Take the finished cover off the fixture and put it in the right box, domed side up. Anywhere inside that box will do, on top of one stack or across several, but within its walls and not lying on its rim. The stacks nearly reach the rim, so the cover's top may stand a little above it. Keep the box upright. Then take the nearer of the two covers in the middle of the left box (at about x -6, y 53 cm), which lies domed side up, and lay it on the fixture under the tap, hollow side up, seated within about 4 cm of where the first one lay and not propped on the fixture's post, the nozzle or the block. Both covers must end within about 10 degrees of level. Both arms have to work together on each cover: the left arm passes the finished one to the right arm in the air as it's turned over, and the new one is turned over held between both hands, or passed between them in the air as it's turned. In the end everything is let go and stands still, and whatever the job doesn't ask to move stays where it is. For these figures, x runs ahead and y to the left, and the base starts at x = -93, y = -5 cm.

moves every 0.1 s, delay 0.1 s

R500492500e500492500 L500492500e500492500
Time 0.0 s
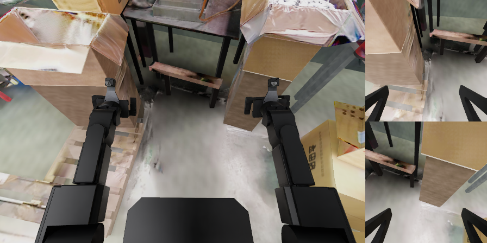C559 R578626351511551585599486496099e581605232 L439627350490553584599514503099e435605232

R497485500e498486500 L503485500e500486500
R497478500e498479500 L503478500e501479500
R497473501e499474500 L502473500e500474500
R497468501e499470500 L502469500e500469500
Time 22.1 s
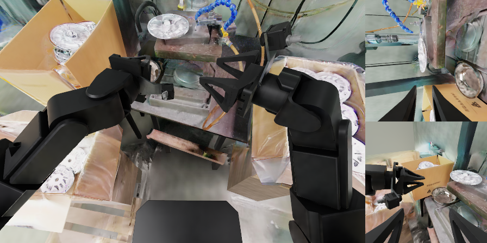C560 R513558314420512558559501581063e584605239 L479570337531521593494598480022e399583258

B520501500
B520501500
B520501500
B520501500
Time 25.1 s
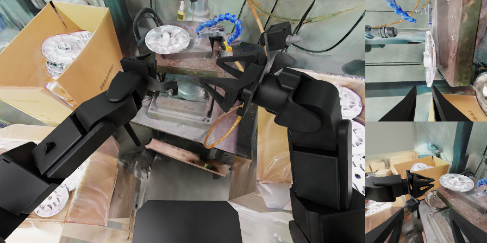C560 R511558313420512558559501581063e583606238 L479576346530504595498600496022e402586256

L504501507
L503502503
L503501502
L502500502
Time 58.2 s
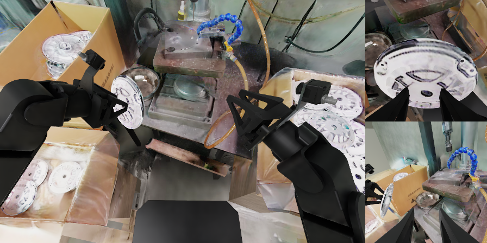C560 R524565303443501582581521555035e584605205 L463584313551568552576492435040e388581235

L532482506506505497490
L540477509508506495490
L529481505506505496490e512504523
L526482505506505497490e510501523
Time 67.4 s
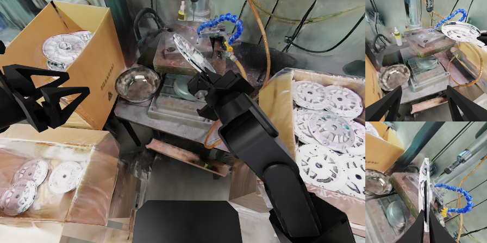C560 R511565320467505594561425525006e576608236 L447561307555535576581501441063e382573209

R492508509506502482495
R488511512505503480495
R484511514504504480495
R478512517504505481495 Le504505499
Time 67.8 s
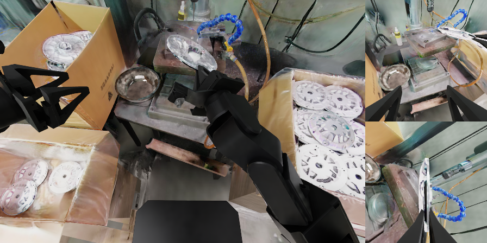C560 R507567324473504596539409515006e576606245 L446561307554535576581501442063e382574209

R472513518504505482495 Le505505499
R465513518502504482495 L500498501
R465514519502504482495 L500498500
R471511525503505484495 L500498500
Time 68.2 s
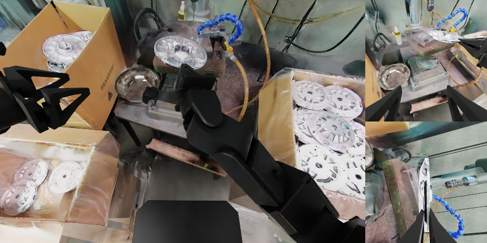C560 R496570331481504598516402507006e569603256 L446562307554535576581500442063e383575208

R474514530502505485495 L500498500
R482512526501504488495 L500498500
R490510529500502493495 L500498500
R498508531500501496495
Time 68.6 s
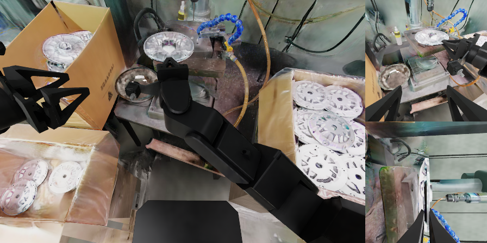C560 R489573340485503599502400504006e563600266 L446561307554535576581500442063e383575208

R501506533500502497495
R503504525499503498495 Le504505500
R501506519e501491513 Le505505500
R500505517e502491512 L500498501
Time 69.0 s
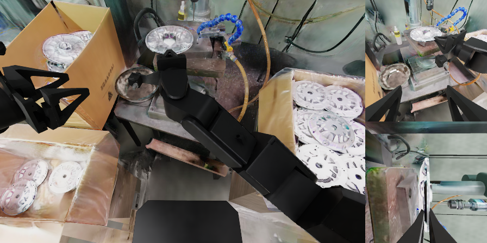C560 R489574349486504599501400504006e563597271 L446561307555535576581501442063e384575208

R503504518
R505507515
R504508512
R505506512
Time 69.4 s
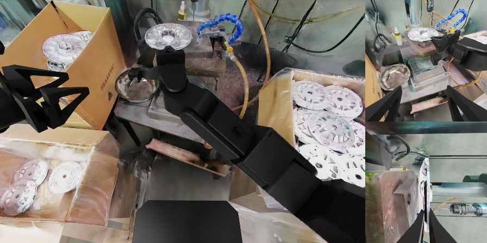C560 R488575353486504599500400504006e562595274 L446561307555535576581501442063e384576208

R505503510
R505505508
R504508506 Le505505500
R505510505e506496503 Le505506500
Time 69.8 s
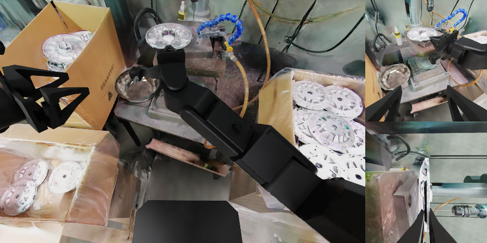C560 R488575355486503599500400504006e562595274 L446561306555536576581501441063e385577208

R504509504e506496503 L500498501
R503506503
R506504504
R506504504
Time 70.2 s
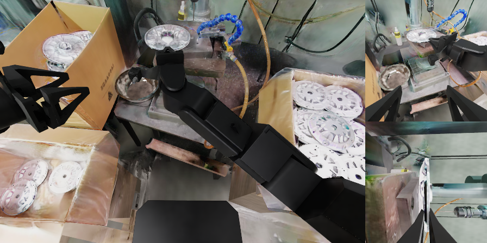C560 R487576355486504599501400504006e563594275 L446561307555535576581500442063e386578209

R506504504
R506504504
R505503504
R502501502
hold
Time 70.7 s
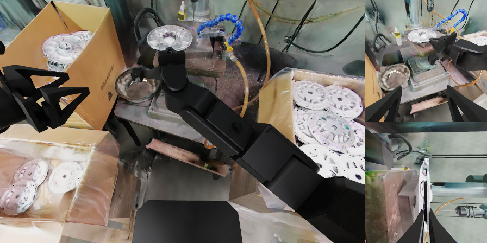C560 R489577356487504599500400504006e563594275 L446561307555535576581500442063e386578209

hold
R500500500500500500515
R501499500500500500515
R500500500500500500513
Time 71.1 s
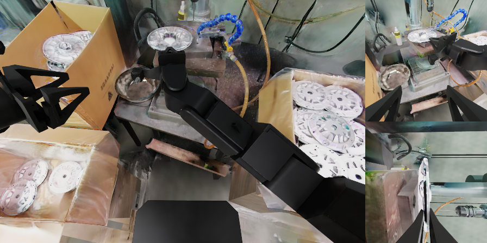C560 R489577356487504599500400504018e563594275 L446561307555535576581501442063e386578209

hold
hold
hold
hold
R503501485
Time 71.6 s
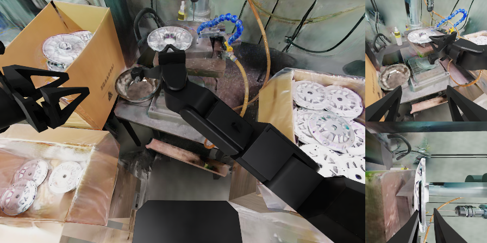C560 R489577356487504599500400504019e564594274 L446561307555535576581501442063e386578209

R505500472
R503498465
R499497474
R499495480
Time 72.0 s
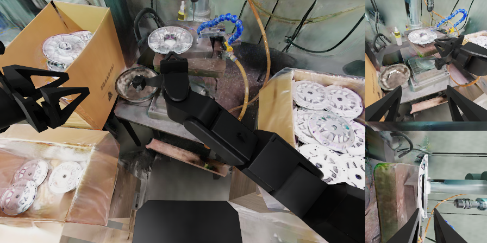C560 R490577347487504599499400504019e566596271 L446561307555535576581501442063e386578209

R502497481
R502500479
R501500482
R501498485
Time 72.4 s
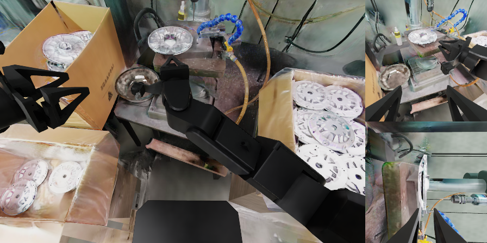C560 R491577341487504599499400504019e567598268 L446561307555535576581501442063e386578209

R501498487
R501500487
R501499488
R500499488
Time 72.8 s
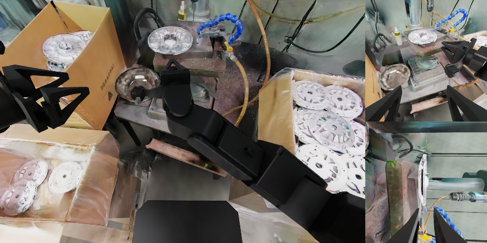C560 R492577339487504599499400504019e567599267 L446561307555535576581501442063e386578209

R500499490
R500500492
R501500494
R500500496
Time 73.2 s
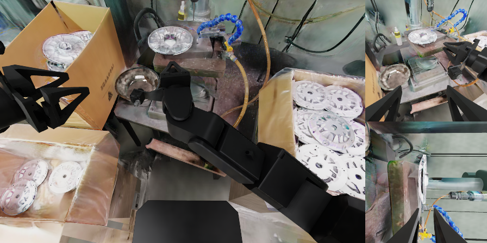C560 R492576337487504599499400504019e568599266 L446561307555535576581501442063e386578209

R500500496
R500500496
R500500496
R500500497
R500499498
hold
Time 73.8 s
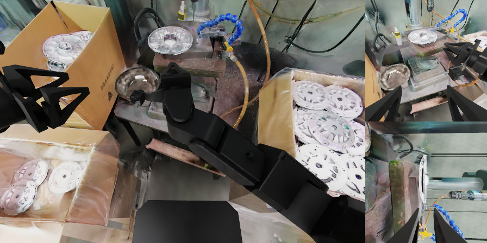C560 R492577336487504599500400504019e568600265 L446561307555535576581501442063e386578209

hold
hold
hold
hold
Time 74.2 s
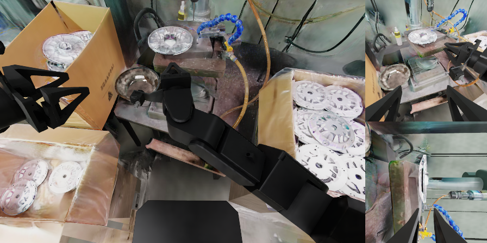C560 R492577336487504599500400504019e568600265 L446561307555535576581501442063e386578209

hold
hold
hold
hold
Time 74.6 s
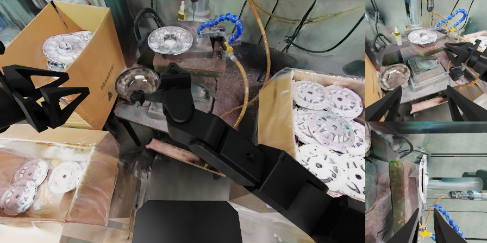C560 R492577336487504599500400504019e568600265 L446561307555535576581501442063e386578209

hold
hold
hold
hold
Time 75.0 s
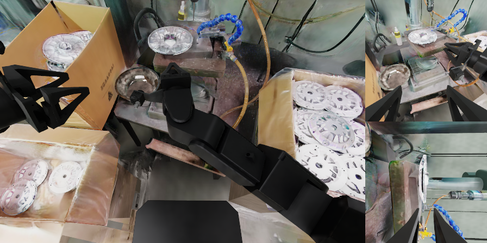C560 R492577336487504599500400504019e568600265 L446561307555535576581501442063e386578209

done
